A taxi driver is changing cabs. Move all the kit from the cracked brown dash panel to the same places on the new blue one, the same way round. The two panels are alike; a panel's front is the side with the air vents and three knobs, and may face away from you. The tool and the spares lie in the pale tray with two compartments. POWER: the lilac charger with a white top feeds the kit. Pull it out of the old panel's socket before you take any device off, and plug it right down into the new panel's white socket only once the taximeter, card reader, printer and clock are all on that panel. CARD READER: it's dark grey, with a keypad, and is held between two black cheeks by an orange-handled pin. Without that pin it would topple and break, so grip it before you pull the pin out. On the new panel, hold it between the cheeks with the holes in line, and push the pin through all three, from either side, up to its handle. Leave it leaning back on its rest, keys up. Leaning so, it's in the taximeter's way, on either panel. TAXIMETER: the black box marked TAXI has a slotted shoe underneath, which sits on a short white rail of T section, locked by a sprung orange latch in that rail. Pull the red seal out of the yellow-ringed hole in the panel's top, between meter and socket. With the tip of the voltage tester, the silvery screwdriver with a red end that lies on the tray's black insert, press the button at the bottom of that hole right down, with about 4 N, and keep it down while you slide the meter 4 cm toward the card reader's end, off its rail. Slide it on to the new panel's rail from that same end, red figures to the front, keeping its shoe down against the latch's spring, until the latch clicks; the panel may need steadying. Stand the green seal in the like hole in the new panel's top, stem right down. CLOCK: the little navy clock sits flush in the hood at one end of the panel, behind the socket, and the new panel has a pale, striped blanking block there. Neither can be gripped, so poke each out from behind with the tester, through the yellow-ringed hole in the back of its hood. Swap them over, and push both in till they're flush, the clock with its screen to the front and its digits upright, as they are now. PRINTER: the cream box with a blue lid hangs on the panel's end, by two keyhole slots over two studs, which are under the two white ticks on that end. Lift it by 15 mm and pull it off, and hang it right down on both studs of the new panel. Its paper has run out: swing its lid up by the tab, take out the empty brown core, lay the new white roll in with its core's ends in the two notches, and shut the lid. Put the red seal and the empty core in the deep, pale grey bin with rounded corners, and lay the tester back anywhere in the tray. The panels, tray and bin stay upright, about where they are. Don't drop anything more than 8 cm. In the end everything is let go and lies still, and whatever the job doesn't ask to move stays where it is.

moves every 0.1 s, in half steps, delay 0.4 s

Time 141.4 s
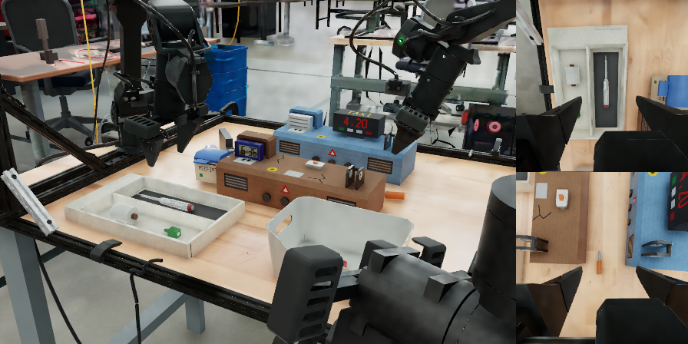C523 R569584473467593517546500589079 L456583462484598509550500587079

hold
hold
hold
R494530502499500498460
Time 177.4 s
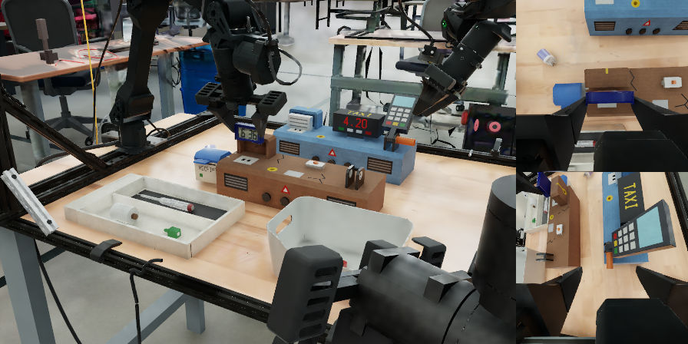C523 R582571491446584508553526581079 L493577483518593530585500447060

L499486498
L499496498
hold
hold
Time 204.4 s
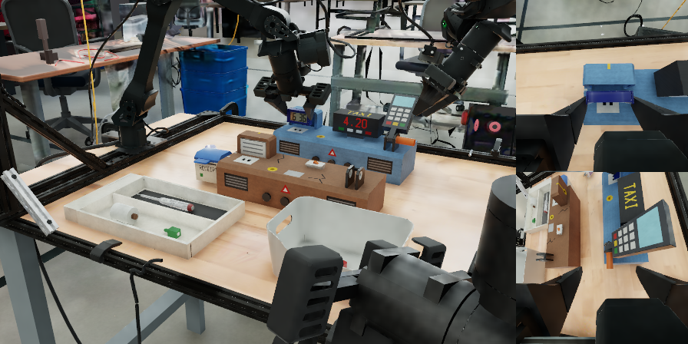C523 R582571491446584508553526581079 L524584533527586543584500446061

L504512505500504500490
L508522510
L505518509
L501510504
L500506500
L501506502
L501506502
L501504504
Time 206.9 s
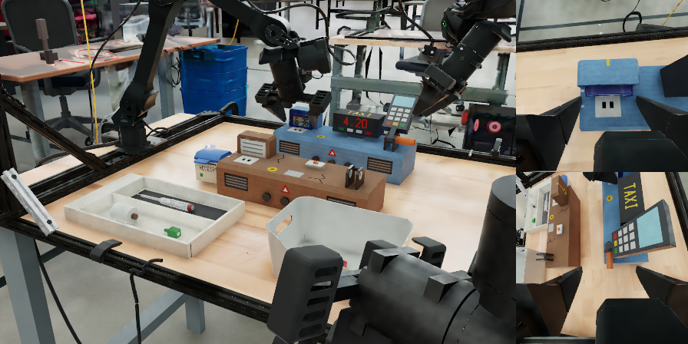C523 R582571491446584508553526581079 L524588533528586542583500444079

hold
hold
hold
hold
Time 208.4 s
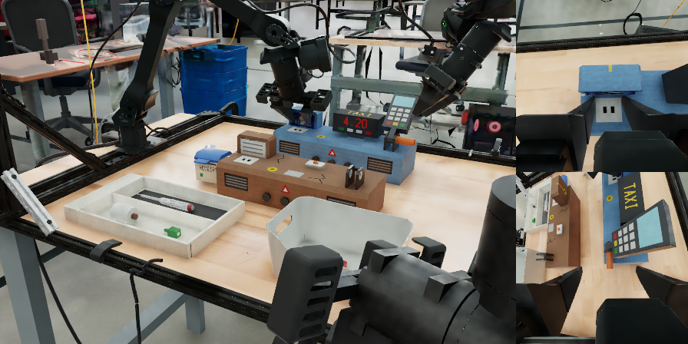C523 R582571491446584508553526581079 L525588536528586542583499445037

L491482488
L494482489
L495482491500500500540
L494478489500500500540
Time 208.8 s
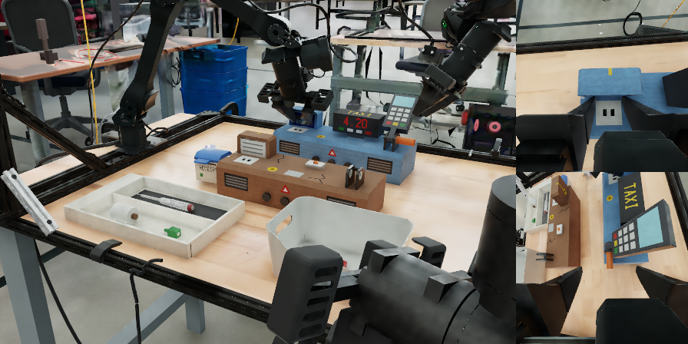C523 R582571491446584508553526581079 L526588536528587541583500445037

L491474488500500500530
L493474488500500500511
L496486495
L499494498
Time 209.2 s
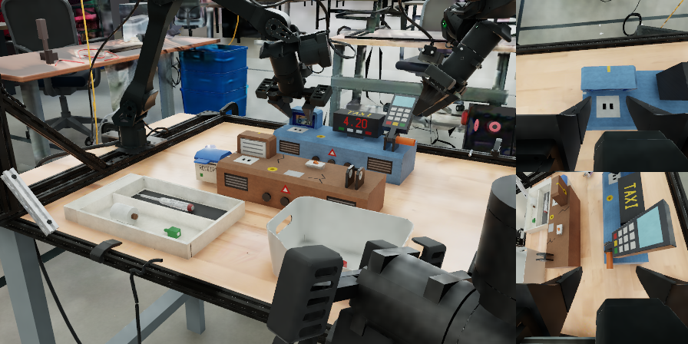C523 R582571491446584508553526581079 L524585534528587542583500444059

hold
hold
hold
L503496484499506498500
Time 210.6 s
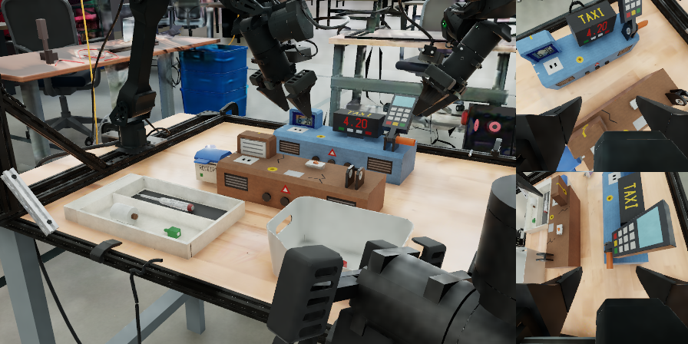C523 R582571491446584508553526581079 L517569487546588512540491409079

hold
hold
hold
L486516473502510506500
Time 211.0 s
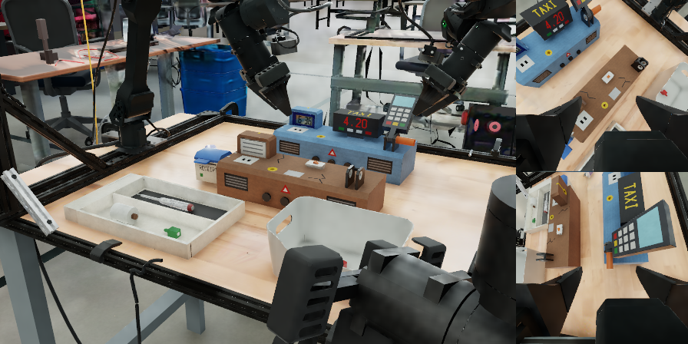C523 R582571491446584508553526581079 L510564473548588499521488403079

L444554414508536521500
L381598350515568539500
L323628325521588550500
L291632344524590551500
L302614389521576545500
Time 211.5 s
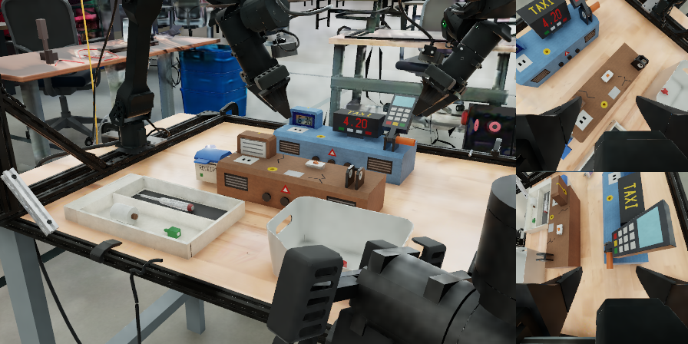C523 R582571491446584508553526581079 L508566469545589498516490402079

L365572438514550531500
L445528478505520513500
L492504497
hold
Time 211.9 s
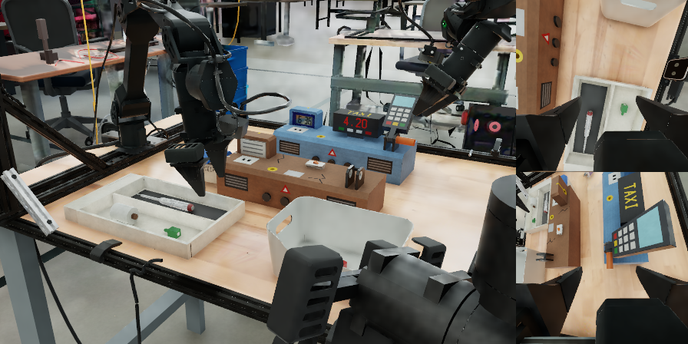C523 R582571491446584508553526581079 L473590439510599495462500408079

hold
hold
hold
hold
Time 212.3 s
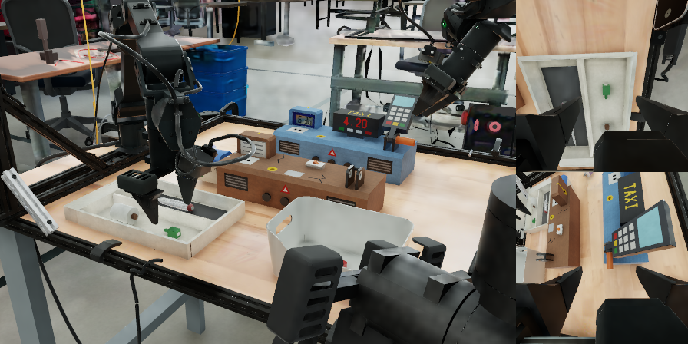C523 R582571491446584508553526581079 L461597434500600499448499414079

L500500500500500500460
L500500500500500500460
L500500500500500500464
L498500501500502500483
L500500500500500500493
hold
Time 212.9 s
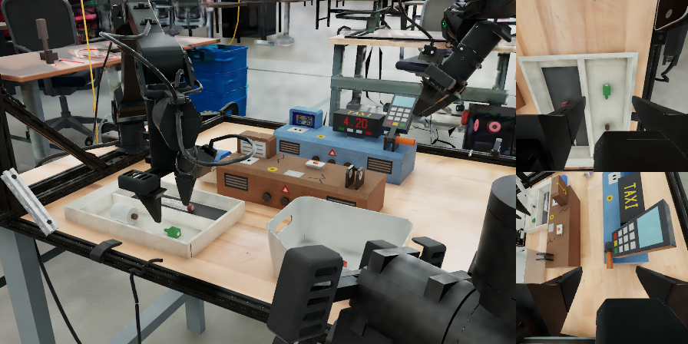C523 R582571491446584508553526581079 L461597434500600499448499414057

hold
hold
hold
L502512499
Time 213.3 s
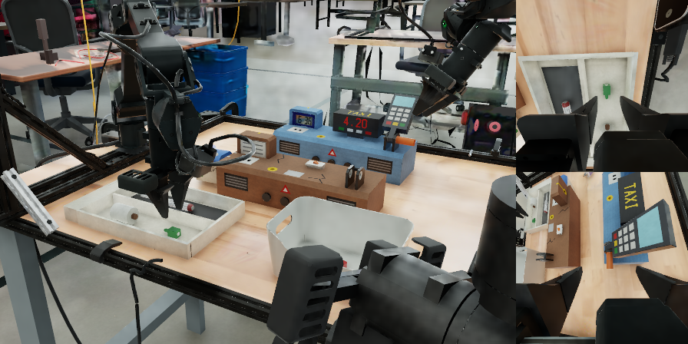C523 R582571491446584508553526581079 L461597434500600499448499414031

L502524499502498499500
L503532501
L501520502
L500520500
L500526500
L500530500
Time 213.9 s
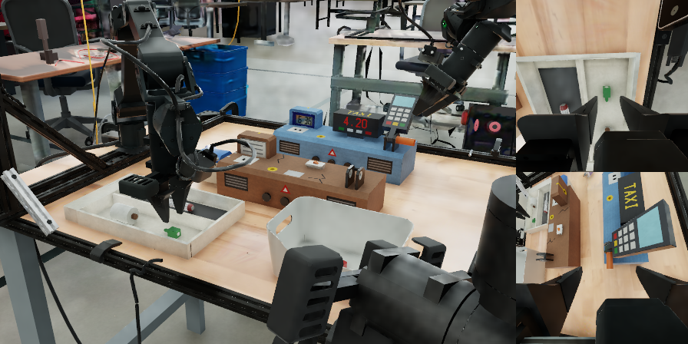C523 R582571491446584508553526581079 L461600434500600499449499414031

L501520502
L500510500
L499506498
L500506500
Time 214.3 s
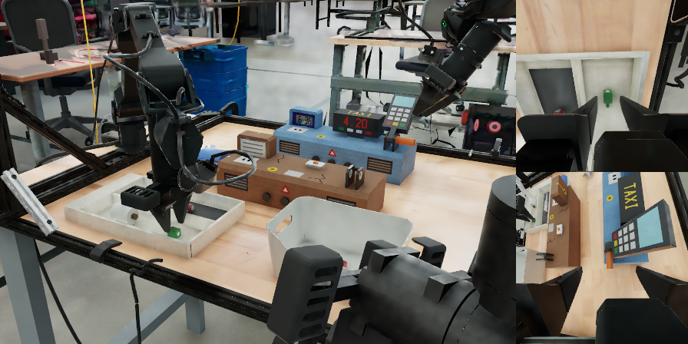C523 R582571491446584508553526581079 L462604434500600499449500414031

L500504500500500500469
L499502503500500500469
L499502503500500500482
L500500500500500500488
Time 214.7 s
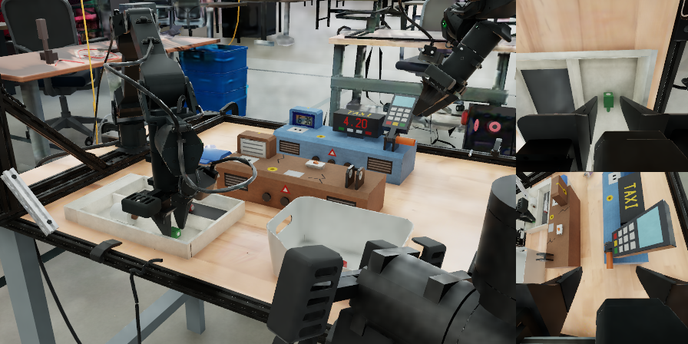C523 R582571491446584508553526581079 L462606434500600500449500414031

L500502500500500500488
L500500500500500500488
L499488503
L499476503
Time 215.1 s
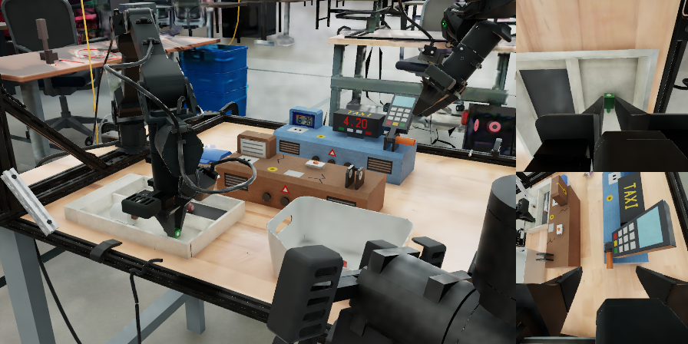C523 R582571491446584508553526581079 L462607434500600499449499414013

L500468500
L501468497
L500470500
L500468500
L500468500
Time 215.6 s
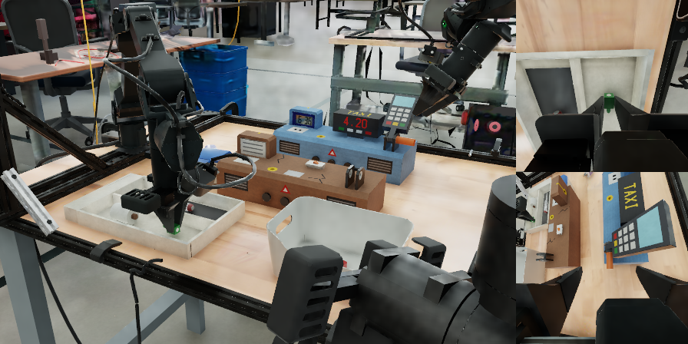C523 R582571491446584508553526581079 L461604434500600500449500414013

L500468500
L500478500
L500478500
L500474500
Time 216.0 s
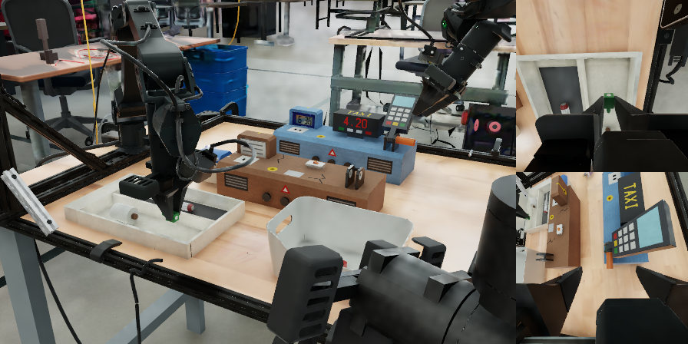C523 R582571491446584508553526581079 L461598434500600500449500414013

L500468500
L500468500
L500470500
L501470502
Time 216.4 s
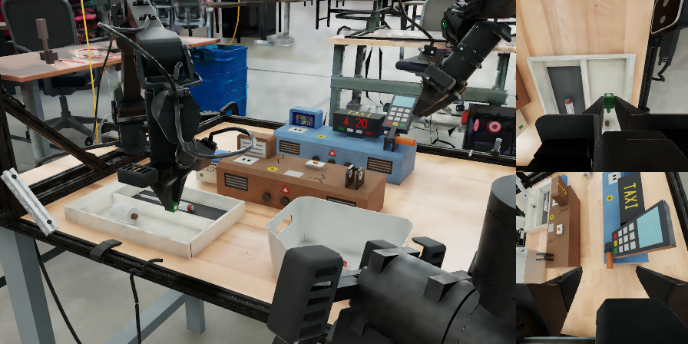C523 R582571491446584508553526581079 L461593434500600500449500414013

L500468500
L498468501
L498478501
L500492500
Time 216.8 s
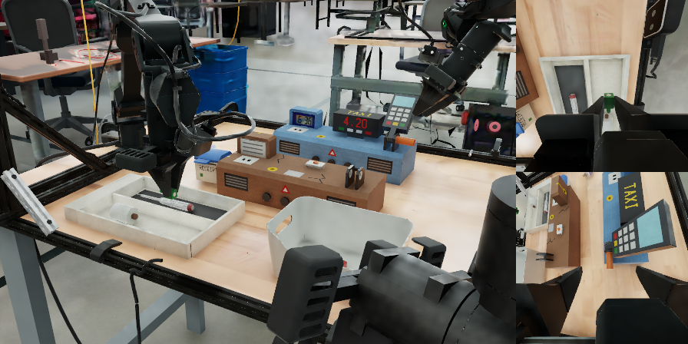C523 R582571491446584508553526581079 L461587434500600500449500414013

hold
hold
hold
hold
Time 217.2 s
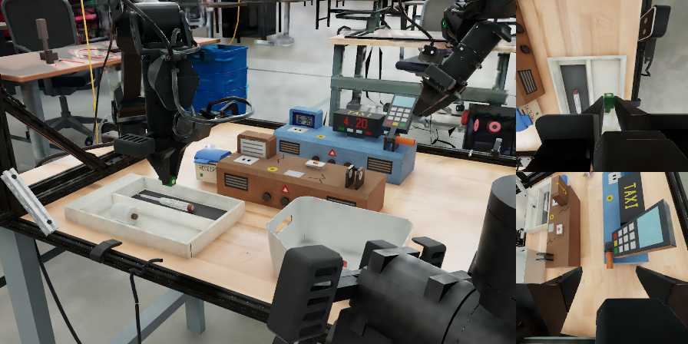C523 R582571491446584508553526581079 L461582434500600499449500414013

L508498505499494498490
L529492519495482498490
L557484538492464497490
L583476561490448495490
L595472582485436495490
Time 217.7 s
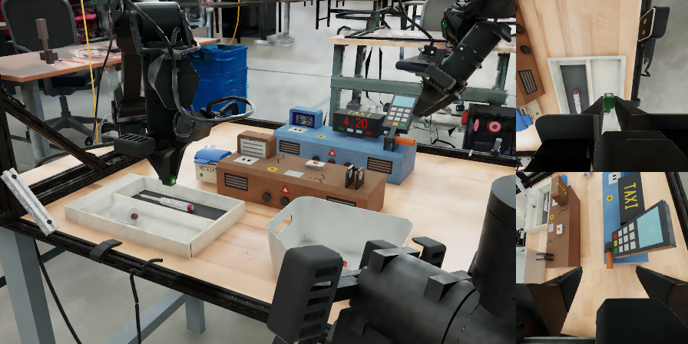C523 R582571491446584508553526581079 L461582434501600499449500414013

L599472604483426494490
L599474621482418492490
L590476635479412491490
L575482643479412491490
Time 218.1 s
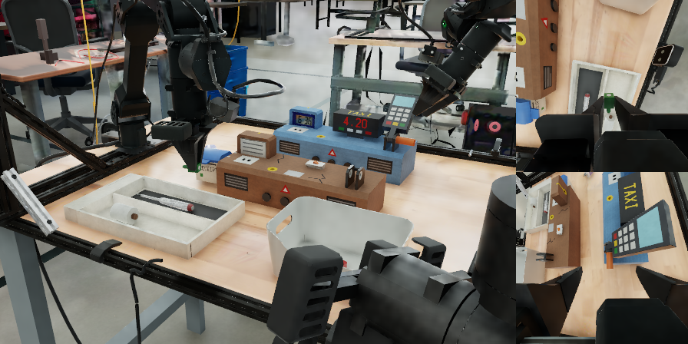C523 R582571491446584508553526581079 L474578443504600494475496403013

L558488643479416491490
L542494634481422490490
L526498620483430489490
L515500601484442491490
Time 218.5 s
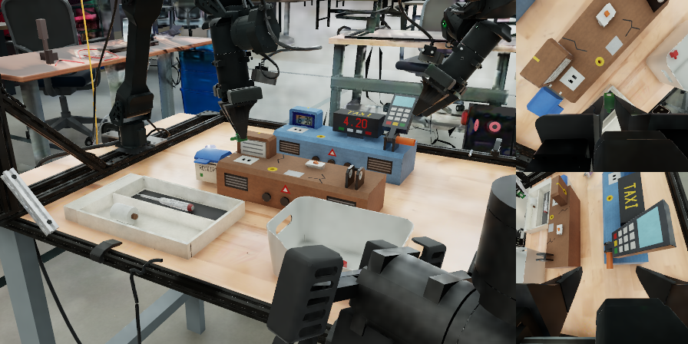C523 R582571491446584508553526581079 L493573468516598487531483407013

L507502574489458493490
L502502544492474497490
L500502517497490499490
hold
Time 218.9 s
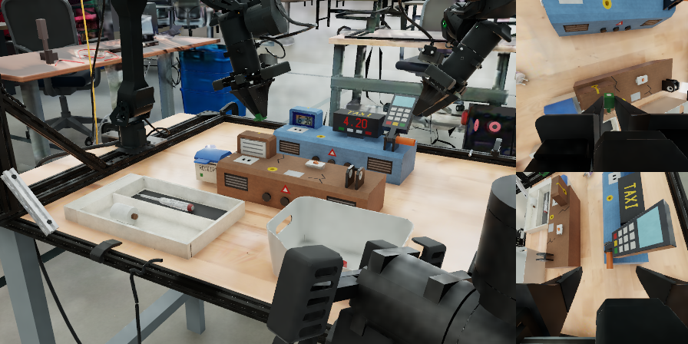C523 R582571491446584508553526581079 L500571494530595488572469438013

hold
hold
hold
hold
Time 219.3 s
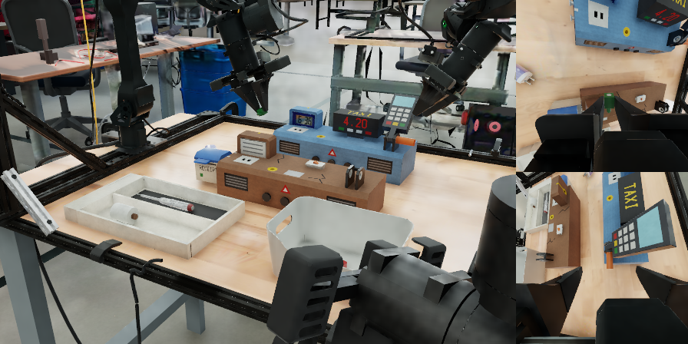C523 R582571491446584508553526581079 L501572501535593489580465452013

L496518519500492506490
L482568560500470523490
L459620605500446540490
L433640622500432551490
L418622606501436547490
L434578568499456532490
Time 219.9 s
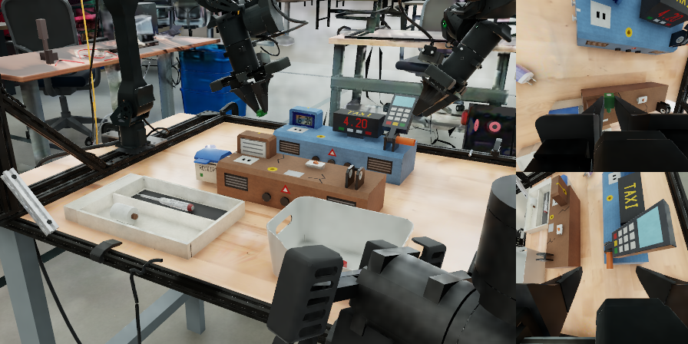C523 R582571491446584508553526581079 L500574504532594491583468455013

L469532527499482513490
L495506504
hold
hold
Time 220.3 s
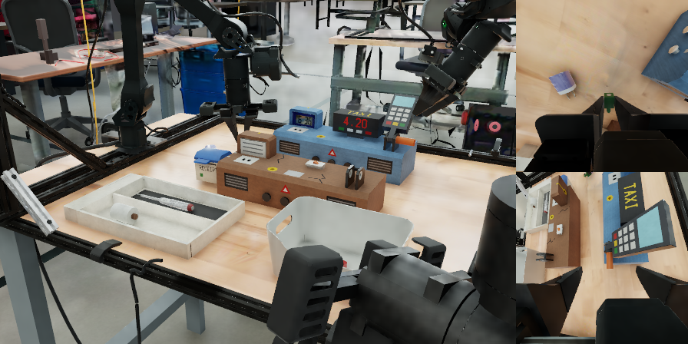C523 R582571491446584508553526581079 L487598526504600499600496494013

hold
hold
L500512500
L500524500
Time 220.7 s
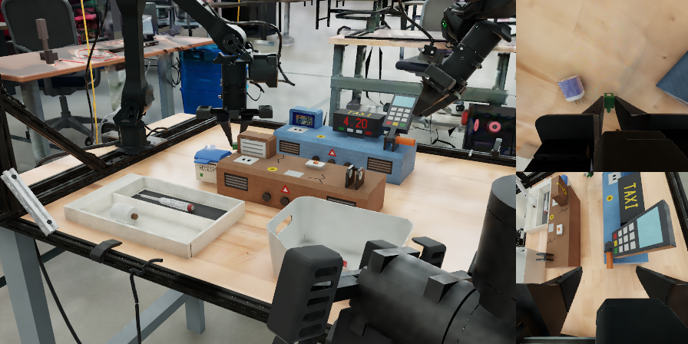C523 R582571491446584508553526581079 L485600527500600499600500499013

L500530500
L500530500
L502520499
L502510499
L500506500
L498506501
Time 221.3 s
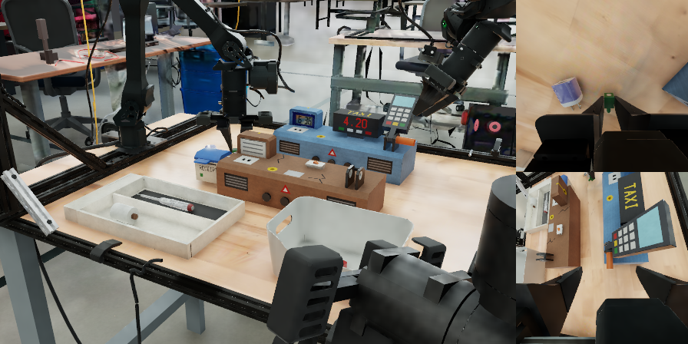C523 R582571491446584508553526581079 L485605527500600499600500499013

L498506501
L500504500503500501518
L501502502503500501518
L501502502500500500515
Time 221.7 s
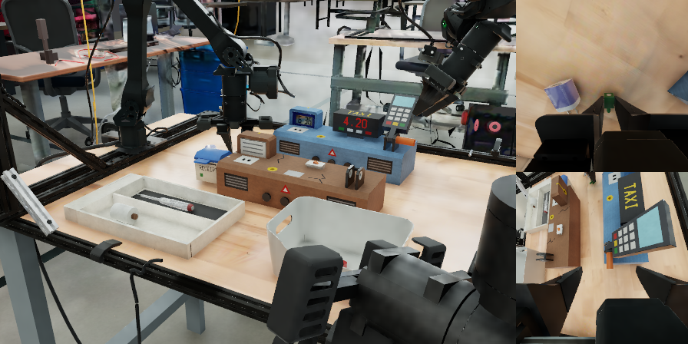C523 R582571491446584508553526581079 L485607527500600499600500498013

hold
hold
hold
hold
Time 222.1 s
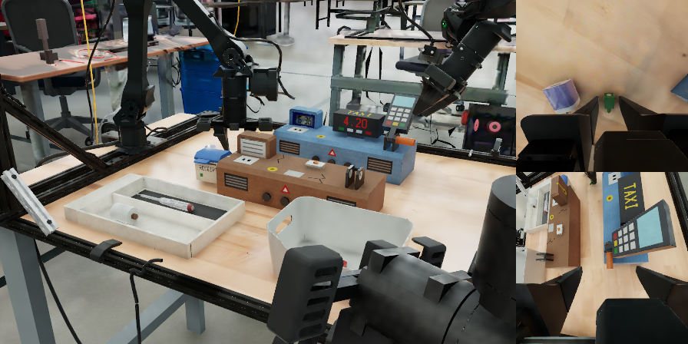C523 R582571491446584508553526581079 L485608527500600499600500498028

L502488499
L502476499
L500470500
L498480501
L498480501500500500540
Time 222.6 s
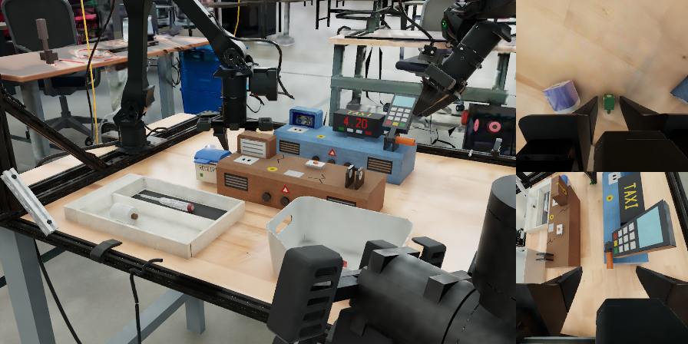C523 R582571491446584508553526581079 L485607527500600499600500498029

L500476500500500500540
L500470500500500500537
L498476501501500502518
L498476501500500500507
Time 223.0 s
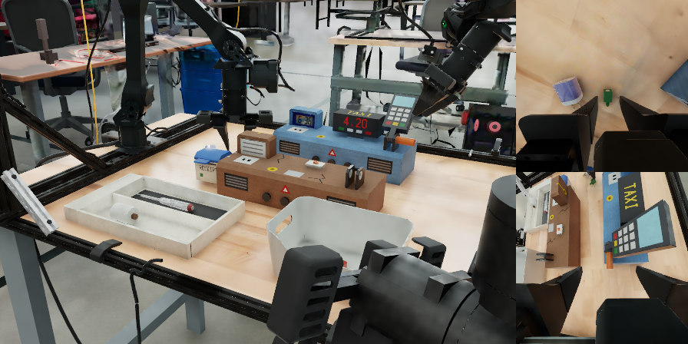C523 R582571491446584508553526581079 L485603527501600499600499498036

L498474501
L500470500
L498470501
L500474500
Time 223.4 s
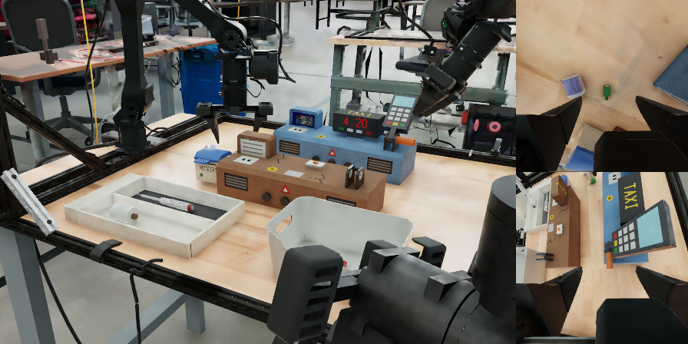C523 R582571491446584508553526581079 L485597527500600499600500498078

L501476502
L501474502
L498470501
L498470501
